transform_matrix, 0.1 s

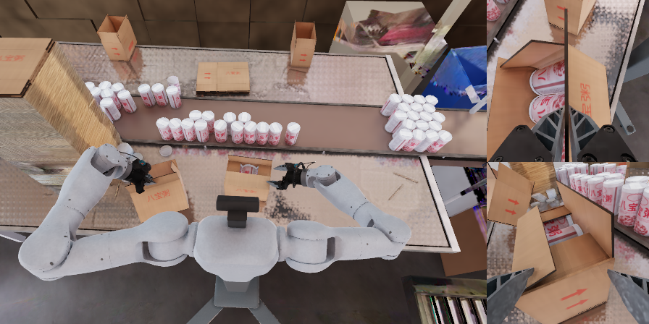R 378 -137 154, 29 82 -49, 89 -42 -17, 82. L 267 359 247, 14 -40 -91, -93 -37 1, 3. Camera -180 -14 1222, 50 1 -86, 4 -100 2
right matrix: 0.350 0.890 0.292 0.378 0.387 -0.422 0.820 -0.137 0.853 -0.174 -0.492 0.154; gripper: 0.082
left matrix: 0.336 -0.930 0.145 0.267 -0.842 -0.366 -0.396 0.359 0.421 0.011 -0.907 0.247; gripper: 0.003

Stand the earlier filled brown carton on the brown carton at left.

right matrix: 0.351 0.890 0.293 0.378 0.388 -0.422 0.819 -0.138 0.852 -0.174 -0.493 0.154
left matrix: 0.337 -0.930 0.145 0.266 -0.842 -0.367 -0.395 0.359 0.421 0.011 -0.907 0.247; gripper: 0.000
